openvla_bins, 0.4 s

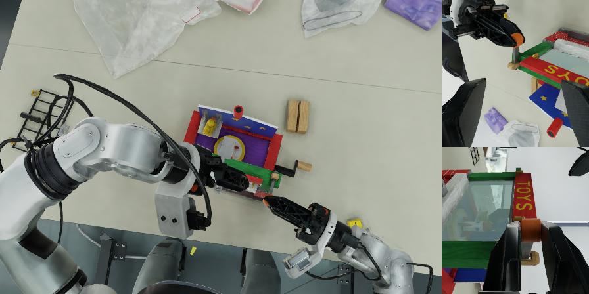R 81 89 635, -88 -46 12, -1 -24 -97, 15. L 7 51 560, 61 28 74, -77 -2 64, 60. Camera 837, 0 -24 -97

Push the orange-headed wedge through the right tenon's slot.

129 124 129 128 128 128 0 128 128 128 128 128 128 184
